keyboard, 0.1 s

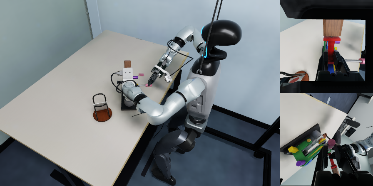R 53 698 726, -56 57 -60, 4 -70 -71, 16. L -57 674 730, -7 43 90, 100 2 7, 14. Camera 843, 0 73 69, 100 -1 0

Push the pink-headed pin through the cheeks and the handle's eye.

R> a2 x16 L> x14
